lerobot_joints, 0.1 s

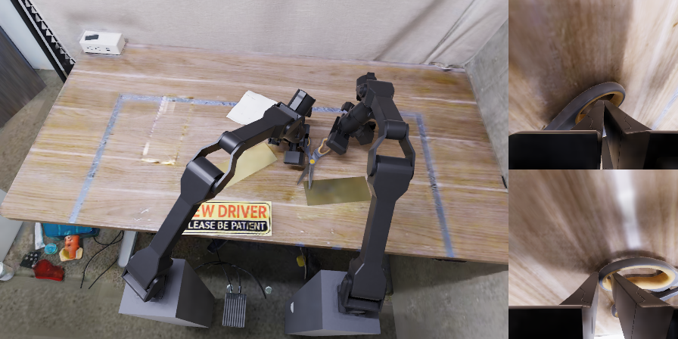R joints -4 140 117 -66 -21 109, 479 -221 18, 5 36 -93, -92 37 10, 9. L joints -37 143 116 -30 8 -119, 469 -140 15, 34 -45 -83, 90 -8 42, 0. Camera -103 3 838, 48 1 -88, 7 -100 2
{"right_j1.pos": -3.7, "right_j2.pos": 139.5, "right_j3.pos": 117.3, "right_j4.pos": -66.3, "right_j5.pos": -21.0, "right_j6.pos": 109.1, "right_grip.pos": 11, "left_j1.pos": -37.0, "left_j2.pos": 143.4, "left_j3.pos": 116.4, "left_j4.pos": -29.7, "left_j5.pos": 8.4, "left_j6.pos": -119.3, "left_grip.pos": 0}

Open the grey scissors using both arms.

{"right_j1.pos": -3.7, "right_j2.pos": 139.5, "right_j3.pos": 117.3, "right_j4.pos": -66.3, "right_j5.pos": -21.0, "right_j6.pos": 109.1, "right_grip.pos": 4, "left_j1.pos": -38.6, "left_j2.pos": 146.9, "left_j3.pos": 123.4, "left_j4.pos": -32.9, "left_j5.pos": 7.2, "left_j6.pos": -121.0, "left_grip.pos": 0}
